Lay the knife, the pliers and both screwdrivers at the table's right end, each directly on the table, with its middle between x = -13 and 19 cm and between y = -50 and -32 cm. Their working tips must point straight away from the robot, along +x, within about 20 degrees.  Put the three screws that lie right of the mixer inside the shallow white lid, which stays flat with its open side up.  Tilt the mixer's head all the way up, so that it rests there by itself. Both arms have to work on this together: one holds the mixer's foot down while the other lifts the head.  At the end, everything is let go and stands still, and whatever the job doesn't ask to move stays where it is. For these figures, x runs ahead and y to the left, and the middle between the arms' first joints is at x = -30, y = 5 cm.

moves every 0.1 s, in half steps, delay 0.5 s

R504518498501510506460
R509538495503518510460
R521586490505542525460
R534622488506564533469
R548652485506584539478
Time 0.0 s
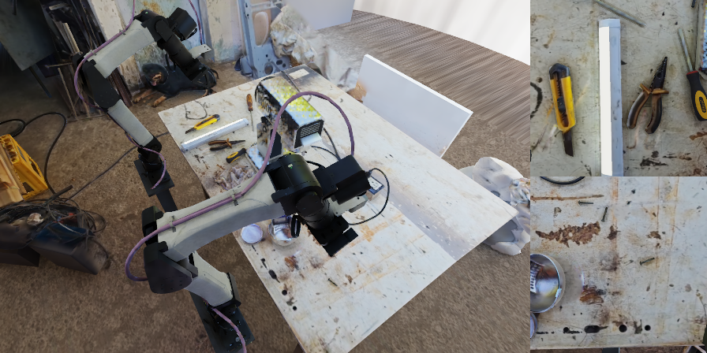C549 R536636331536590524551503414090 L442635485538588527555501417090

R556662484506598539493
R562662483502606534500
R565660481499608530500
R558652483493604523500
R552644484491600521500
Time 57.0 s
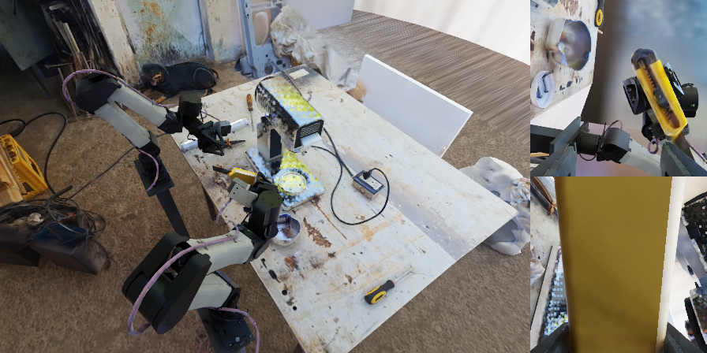C549 R495658384489516598551416519041 L465665425574516435517402495042

R560548348444596598490 L460606636601546598500
R538566351449596595490 L451596629587564603500
R517580355451596591490 L444584620574576607500
R490602362452596583490 L437566593553572597500
R479612367451596579490 L432550569536564585500
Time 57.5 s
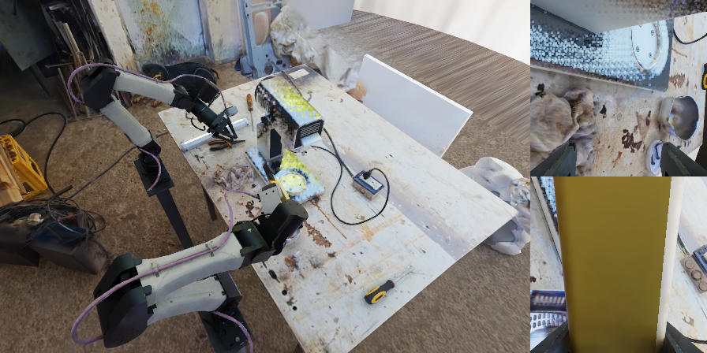C549 R520663357530559575591459496041 L472677452567569472545433441042

R476608376452590567490 L430530534519544563500
R481598385451586557490 L440516513509530543500
R486566414463566538490 L450508500503516529500
R487542440473548523490 L460506495499510522500
R494512469487530509490 L470506497498506516500
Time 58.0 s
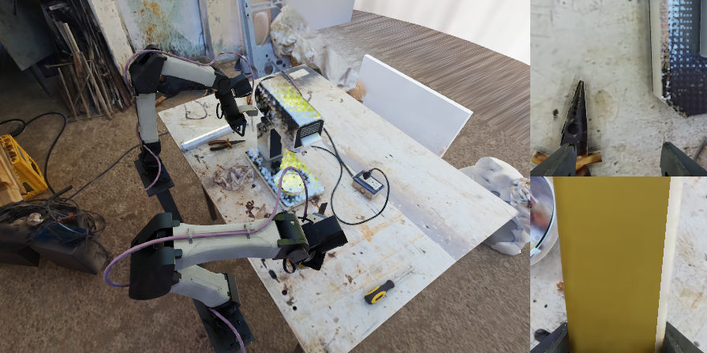C549 R529677332523591534587497450041 L474690475521598495538487408042

R496500485496518504490 L474504495496504514500
R495496495500510502490 L480504496497502512500
R494496499504508502490 L484504496497500510500
R494496501504506502490 L490504499
R494496503506504503490 L494502499
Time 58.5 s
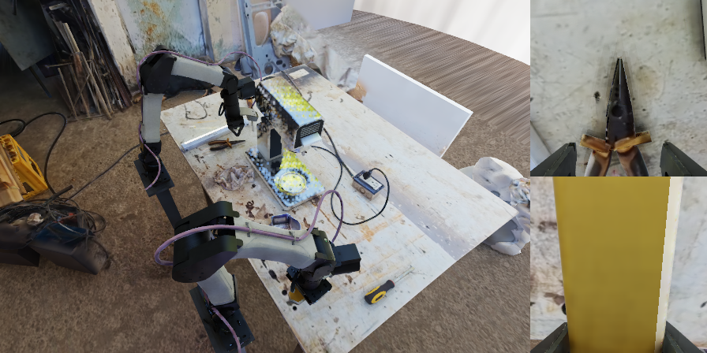C549 R527694314500600500558500419041 L469692479504600501525500403042

R494496503506504503490
R492496503
R492498503
R493498505
R498498504
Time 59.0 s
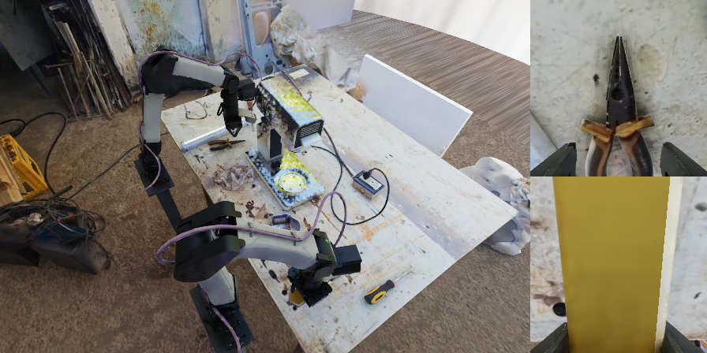C549 R527694313500600498554498416041 L466692478498600499523500403042

hold
hold
hold
hold
hold
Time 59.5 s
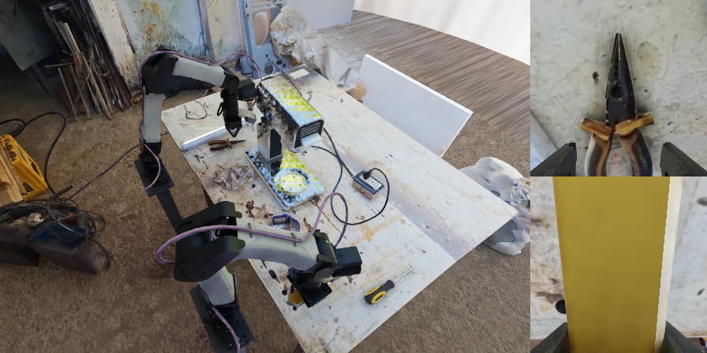C549 R527694313499600499553500415041 L466692478498600499523500403042

R500508500 L502510500
R500520500 L500522500
R500540500 L498542500500498498500
R498562500 L490562497
R496570500 L489570495498496502500
R498568500 L495566495
R504554500 L502556500
R504546500 L502550500
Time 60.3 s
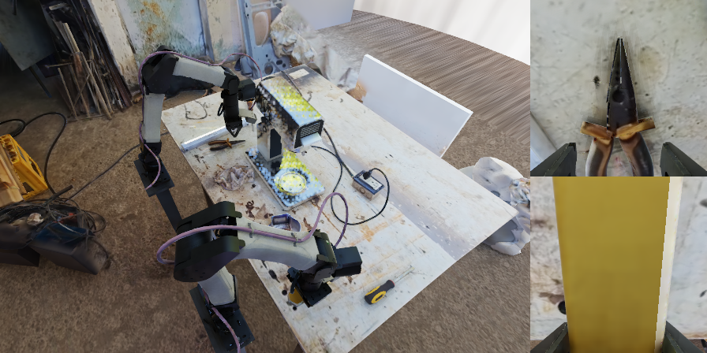C549 R527695313500600500553500415041 L467694478499600500523500403042

R500534500 L498540500
R496528500 L496530498
R492522499 L496520498
R490520499 L494514497
R488520499498500504521 L493512495500498502460
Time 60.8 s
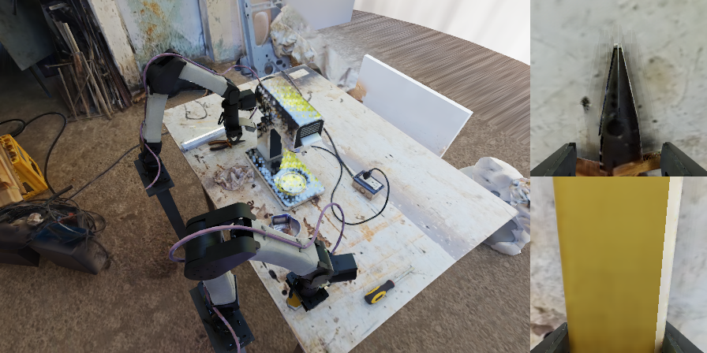C549 R527704313500600500553500415041 L465705478498600499524500403042

R486520498497500506521 L489512495500498502460
R488516499498500504519 L489512495500498502477
R492510497 L487512494498498502477
R496494498 L487508492498498504477
R498482498 L487504494
